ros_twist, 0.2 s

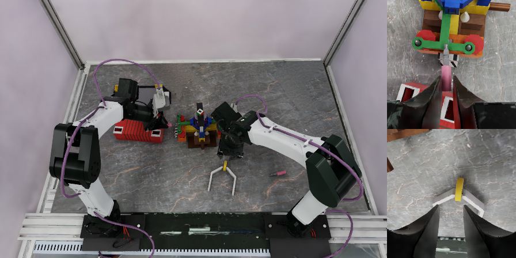R 229 -79 80, 25 12 -96, -17 -97 -16, 29. L 352 139 100, 16 -81 -57, -98 -18 -1, 11. Camera -172 6 956, 50 3 -86, 1 -100 -3

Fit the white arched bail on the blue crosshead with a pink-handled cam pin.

right_twist: {linear: {x: -0.001, y: -0.001, z: -0.002}, angular: {x: -0.01, y: 0.00, z: -0.01}}
right_gripper: {position: 0.029}
left_twist: {linear: {x: 0.003, y: 0.001, z: 0.003}, angular: {x: 0.00, y: -0.02, z: 0.02}}
left_gripper: {position: 0.000}
